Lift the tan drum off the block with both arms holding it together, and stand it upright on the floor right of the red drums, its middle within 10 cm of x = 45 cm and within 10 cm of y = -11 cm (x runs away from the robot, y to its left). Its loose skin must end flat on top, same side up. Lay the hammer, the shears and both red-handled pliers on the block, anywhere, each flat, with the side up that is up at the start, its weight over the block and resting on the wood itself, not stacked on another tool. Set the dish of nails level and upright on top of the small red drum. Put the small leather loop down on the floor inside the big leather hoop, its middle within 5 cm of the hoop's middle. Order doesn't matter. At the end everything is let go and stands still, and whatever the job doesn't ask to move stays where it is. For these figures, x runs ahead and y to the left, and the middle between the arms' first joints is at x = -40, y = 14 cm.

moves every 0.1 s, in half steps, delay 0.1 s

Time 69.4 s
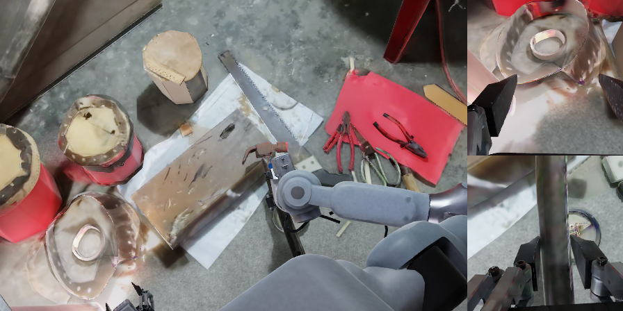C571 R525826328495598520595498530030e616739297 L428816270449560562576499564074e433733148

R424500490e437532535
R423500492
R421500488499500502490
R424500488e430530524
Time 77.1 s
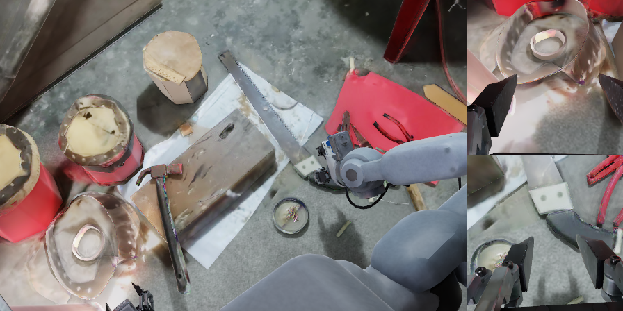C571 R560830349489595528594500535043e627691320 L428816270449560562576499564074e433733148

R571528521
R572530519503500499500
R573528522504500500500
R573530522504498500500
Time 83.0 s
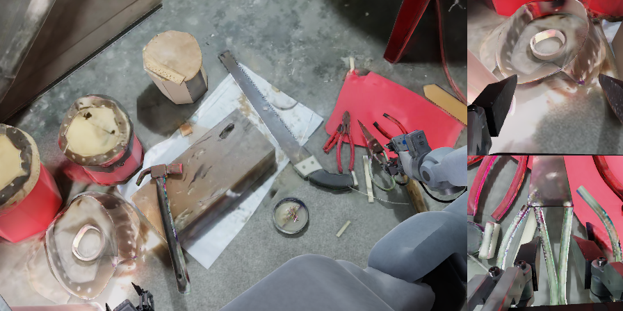C571 R606848362485592535591499541030e630690317 L428816270449560562576499564074e433733148

R460482493
R443476490
R428472488
R425470486
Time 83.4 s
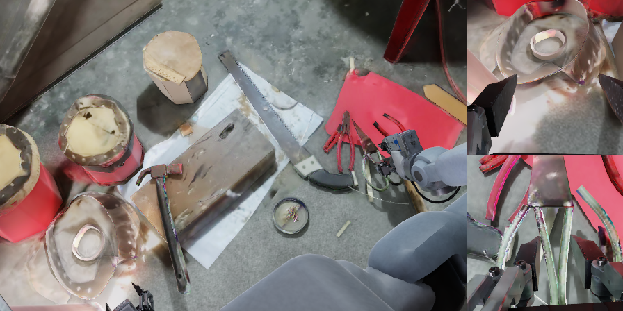C571 R599844361486592536591498541030e630688316 L428816270449560562576499564074e433733148

R428470485
R428470485499502502490
R428470485
R425468486
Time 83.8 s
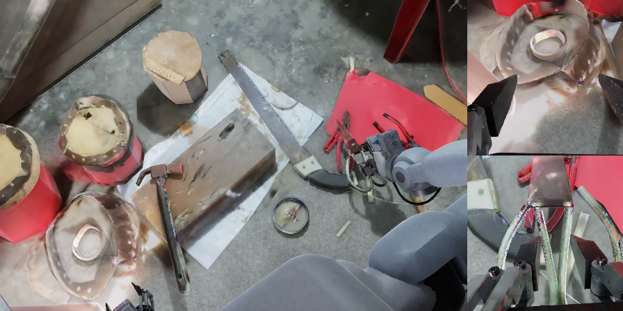C571 R586838358486592536592498540030e630687316 L428816270449560562576499564074e433733148

R425468486
R427468487
R425472486
R423474485
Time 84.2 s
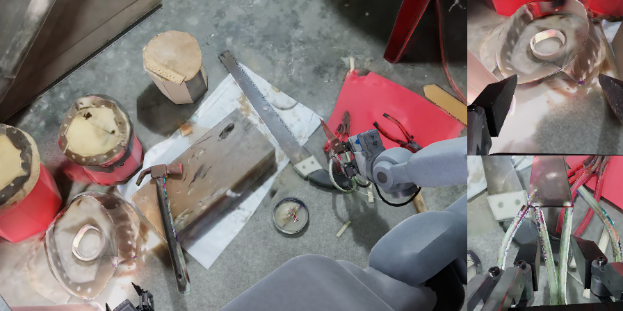C571 R573832356487592536592498540030e630687316 L428816270449560562576499564074e433733148

R422478482501502503490
R423482485
R420490483
R420494485
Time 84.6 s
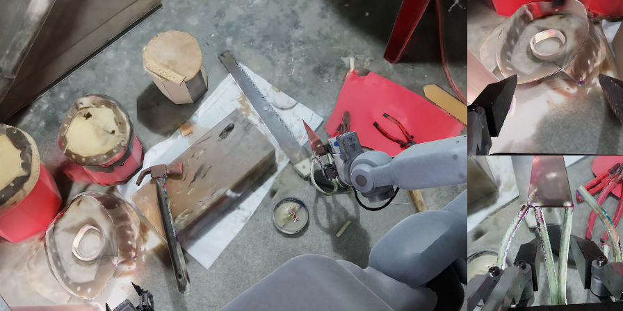C571 R560828353487592536592498538030e628691318 L428816270449560562576499564074e433733148

R421498484
R421500484e479556508
R421500484e478560506
R422502482
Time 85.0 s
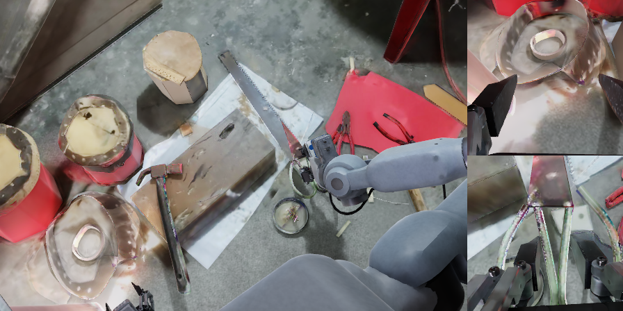C571 R545828351487592537592498539030e624700321 L428816270449560562576499564074e433733148

R424502483499502502490
R424500483
R424500488
R425500489
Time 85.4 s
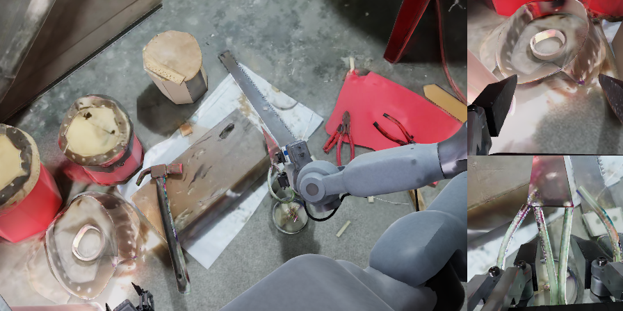C571 R531828348487592536593499538030e617711323 L428816270449560562576499564074e433733148

R425502489
R425502489
R427502487499502502490
R425500489e448558497
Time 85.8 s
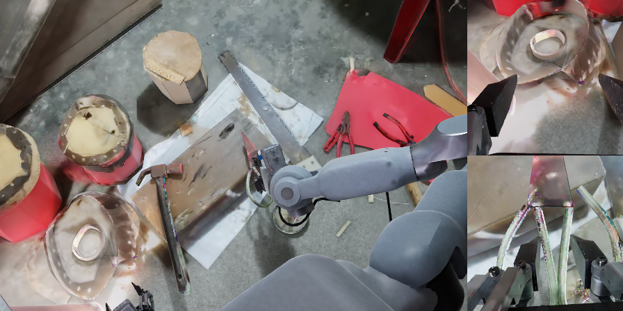C571 R516828345487592536593499538030e608721325 L428816270449560562576499564074e433733148

R425500489e446558496
R427502487
R429504486
R425502489500502500490
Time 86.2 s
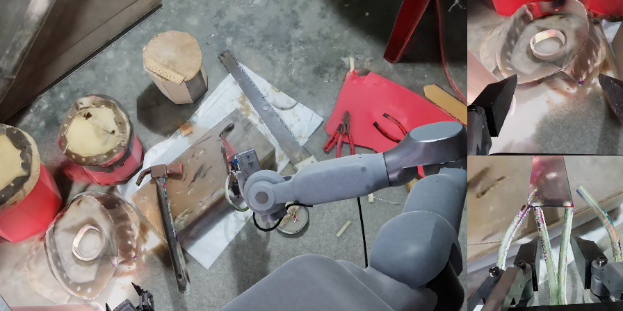C571 R502828342487592536593499537030e597731325 L428816270449560562576499564074e433733148

R425502489
R425502489
R427500490
R433502491
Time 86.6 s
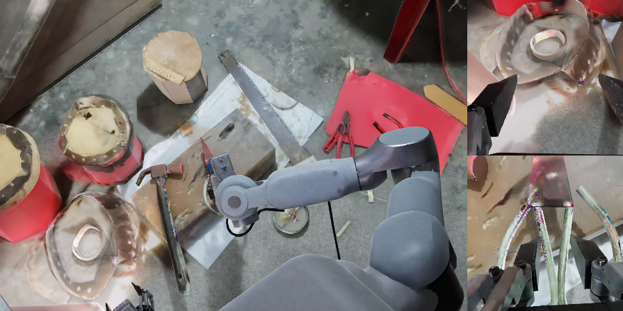C571 R487829340487592536593499536030e585738326 L428816270449560562576499564074e433733148

R456502492
R473516495
R477526496
R476526493
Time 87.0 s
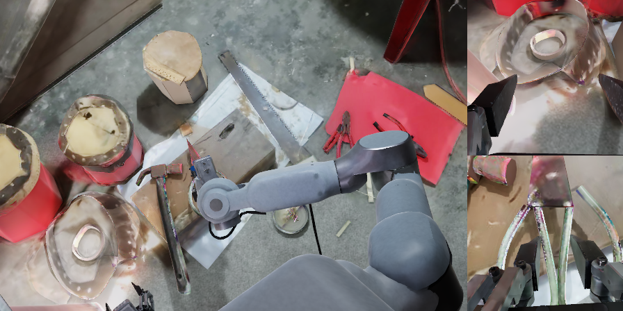C571 R479830339487592536593499536030e576742325 L428816270449560562576499564074e433733148

R488524497
R496522500
R501520498
R499518495
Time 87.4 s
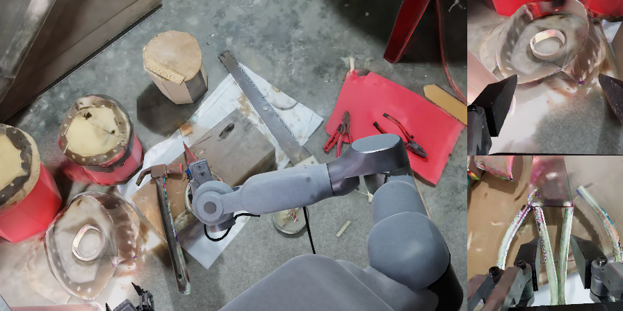C571 R477834339487592537593499536030e573744324 L428816270449560562576499564074e433733148

R498518496
R498518496
R499518497
R500512496500502500514
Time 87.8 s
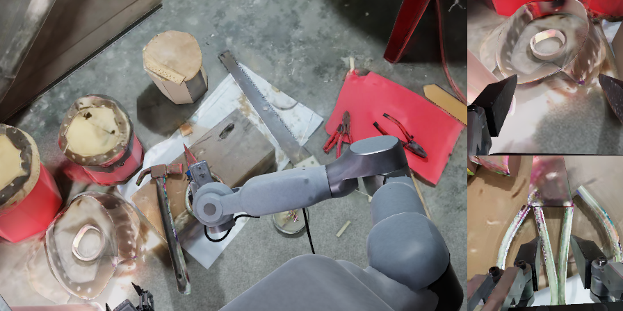C571 R477837339487592536593499536030e573744323 L428816270449560562576499564074e433733148

R499506495500502500514
R498502496498500499512e494496506
R499504497e496494507
hold
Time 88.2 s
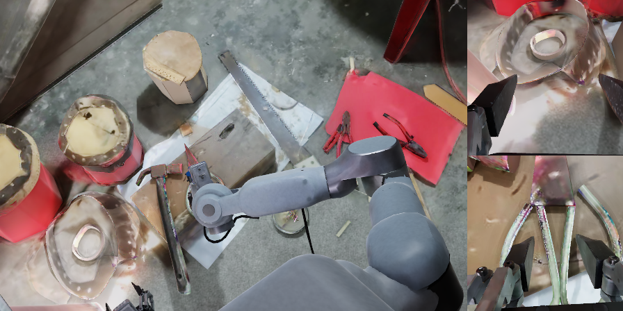C571 R476838338487592536594499535042e572744323 L428816270449560562576499564074e433733148

R502504497
R500504496
hold
hold
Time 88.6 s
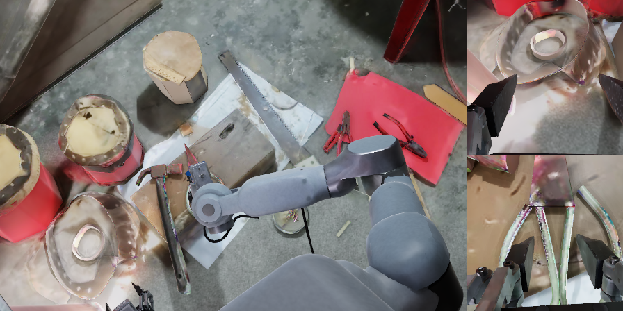C571 R477838338488592536594499535042e572744324 L428816270449560562576499564074e433733148

hold
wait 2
R500488500
R500476500
R505458503
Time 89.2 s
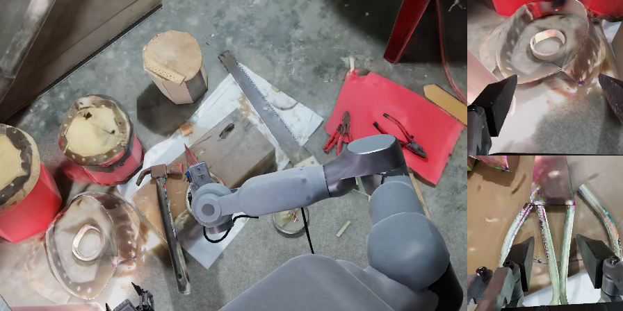C571 R477837338488593536594499535042e572744324 L428816270449560562576499564074e433733148

R511446504
R532460512502502501500
R548478517502506501500
R566494518502508501507
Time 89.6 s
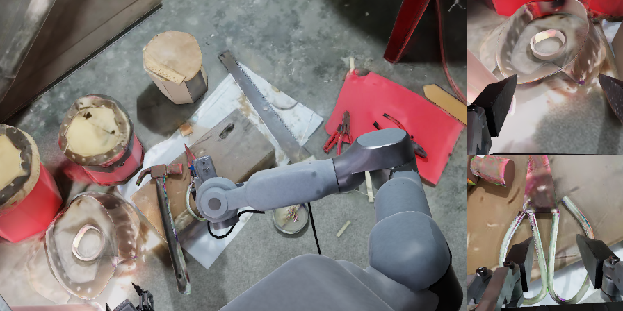C571 R481830340488592537594499534042e577740326 L428816270449560562576499564074e433733148

R567496516500506500507
R570496518500506500508
R568496519502506501500
R569496517500506500506
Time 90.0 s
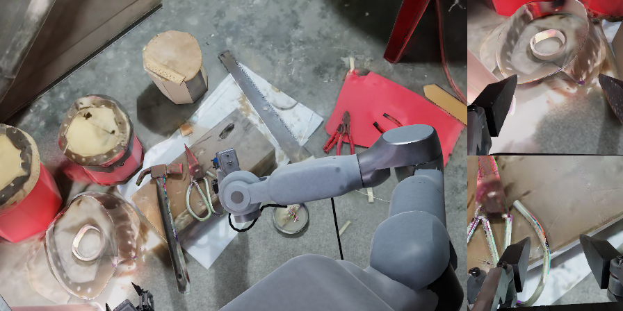C571 R495829344490592538596499529050e589736326 L428816270449560562576499564074e433733148

R567498516500506500500
R567496521502506501506
R569498517500506500500
R569496520500506500506
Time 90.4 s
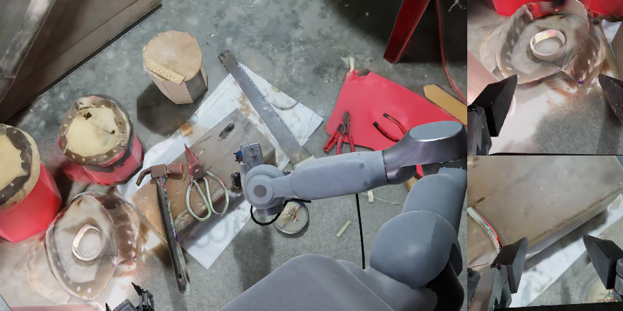C571 R509829348492592539597499525056e600729325 L428816270449560562576499564074e433733148

R568496519500508500500
R569496520500508500505
R568498519502506501500
R569498520502506501505e549468480
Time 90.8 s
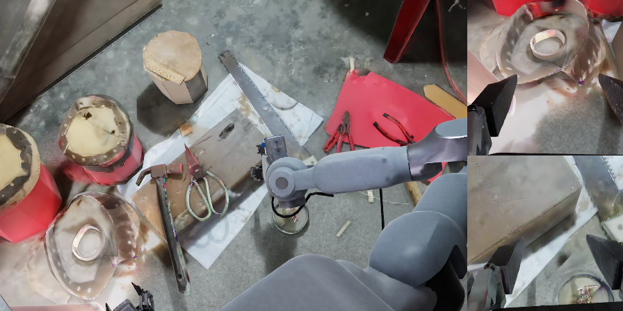C571 R522828353493592539598499519062e609722324 L428816270449560562576499564074e433733148

R570498516500506500500e544468480
R570496518501506498506
R569496520501508498505
R568502519500508500505
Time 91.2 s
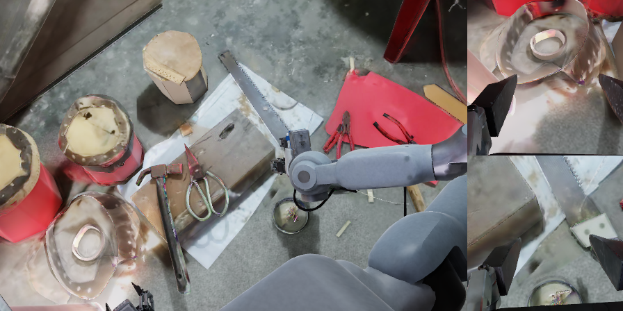C571 R536828357495591541599499515068e618715321 L428816270449560562576499564074e433733148

R568506519500506500500
R570514518501508498500
R569520520501510498500
R568528519501508498500
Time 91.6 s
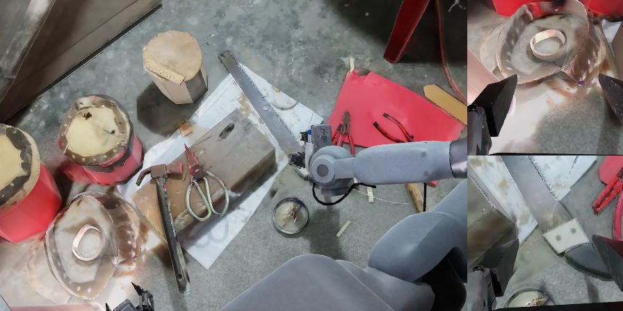C571 R549830361497591541600499509071e623708319 L428816270449560562576499564074e433733148

R569534520501508498500
R569538517501510498500
R569538517501510498500
R569538517501510498500
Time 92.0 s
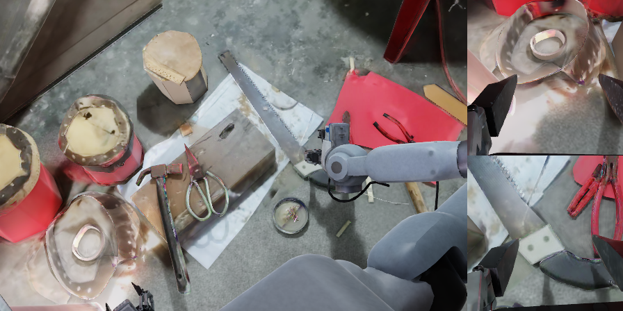C571 R560836365499591542600500503071e625706318 L428816270449560562576499564074e433733148

R570538518501510498500e508508486
R568538519501510498500e508510486
R563534516499510497500
R542522511499506497500
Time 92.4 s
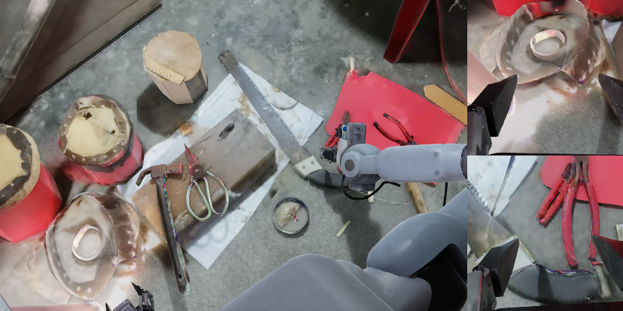C571 R573843368502591542600500496071e626706316 L428816270449560562576499564074e433733148

R533518510501504498500
R528518507500504500500
R533518508
R528514507501504498500
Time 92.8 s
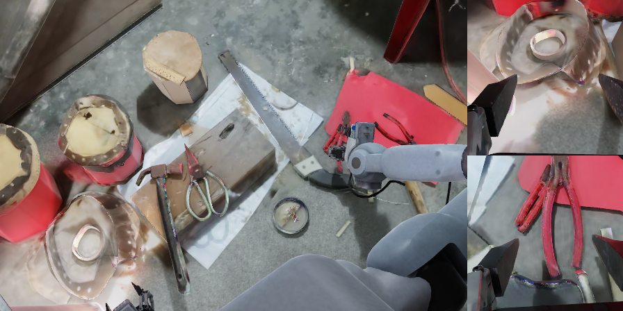C571 R579847371504590543600499493071e626707315 L428816270449560562576499564074e433733148

R521514503
R516512500
R515510502500502500500
R515508502
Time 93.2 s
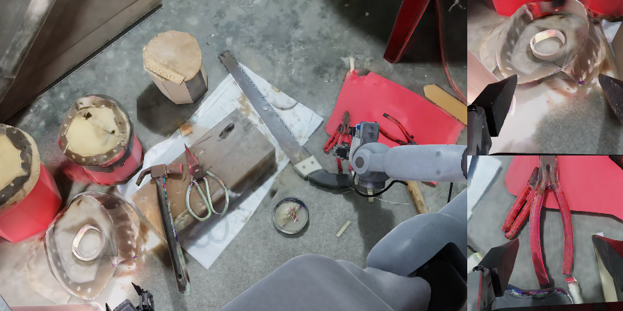C571 R583849372505590543600499491071e626708315 L428816270449560562576499564074e433733148

R515508502500504500500
R515508502
R509504501
hold
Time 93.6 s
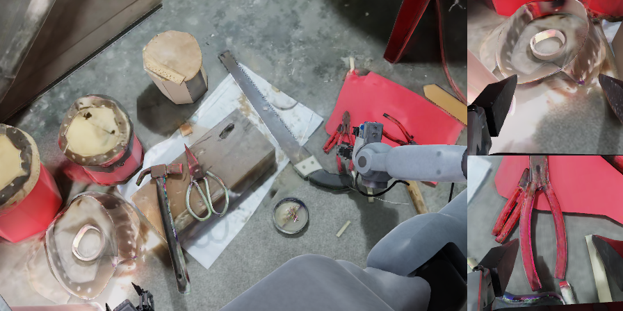C571 R585851372505590543599499490071e626709315 L428816270449560562576499564074e433733148

hold
hold
R496506502501500505500
R491512507505498512500
R489522510508498518500
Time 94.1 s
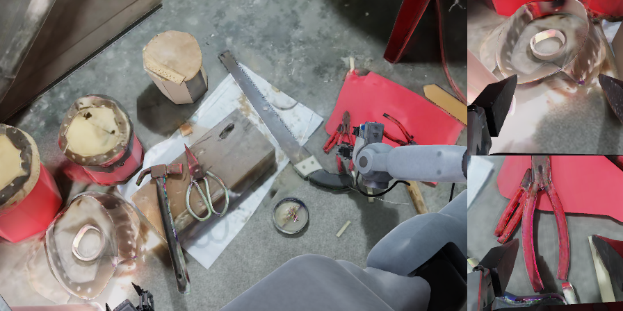C571 R584851373502590544599502490071e626709314 L428816270449560562576499564074e433733148

R488532512507498523500
R496538507504500516500
R506538506501502505500
R503530502
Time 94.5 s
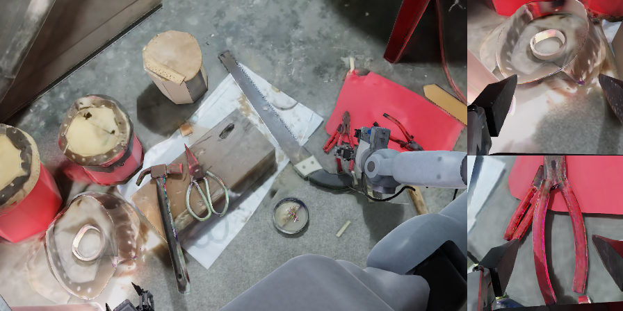C571 R582857375490587548598516491071e625713313 L428816270449560562576499564074e433733148

R502522501
R501510503500500500460
R502504501500498500460
R500502500500498500460
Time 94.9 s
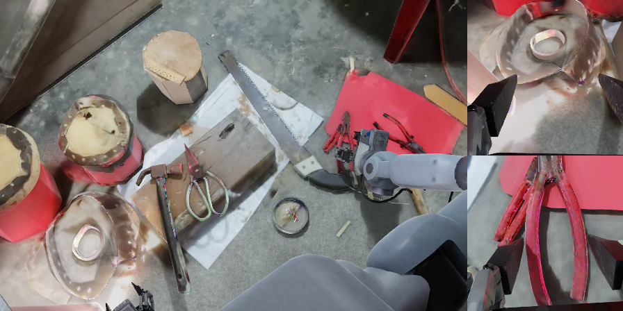C571 R582861375490587548598516491060e624716312 L428816270449560562576499564074e433733148

R500500500500500500460
R500500500500500500460
R500500500500500500460
R500494500
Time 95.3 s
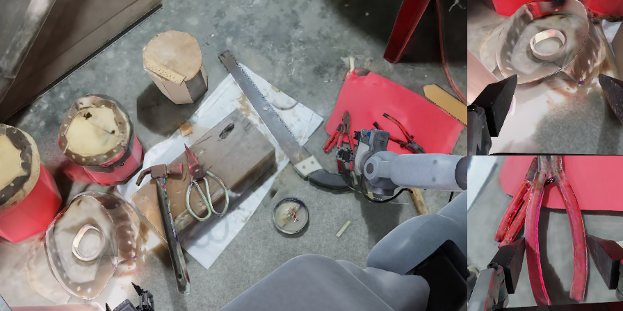C571 R582861375490587548598516491059e624716312 L428816270449560562576499564074e433733148

R500488500
R500472500
R497458501
R496448502
R494444503
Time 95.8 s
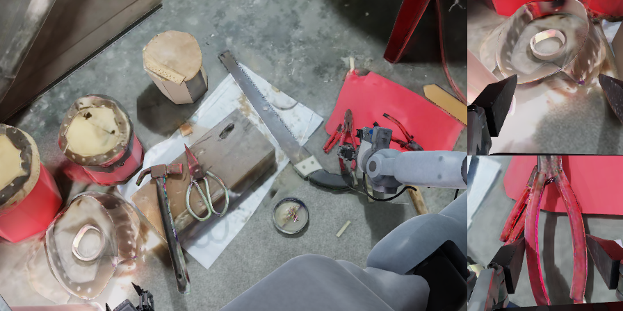C571 R583856375490588547598516491059e626711313 L428816270449560562576499564074e433733148

R495456501
R493466500
R494482499
R496492502
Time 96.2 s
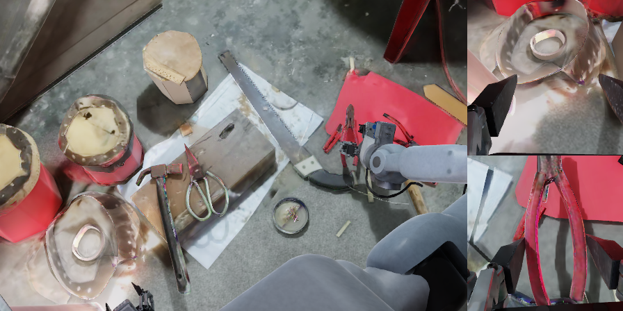C571 R582848375490587547598516491059e628705314 L428816270449560562576499564074e433733148

R498498503
R498498503
R498498503
R500496504
R501496503
R501498503
hold
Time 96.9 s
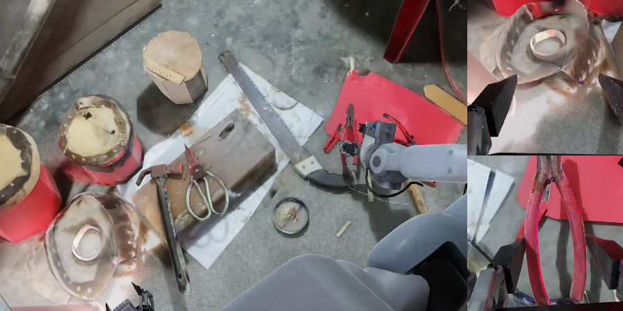C571 R582848375490587548598516491059e628704314 L428816270449560562576499564074e433733148

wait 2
R490494497500498500490
R481488496500496500490
R463476492500490500490
R450466491500486500490
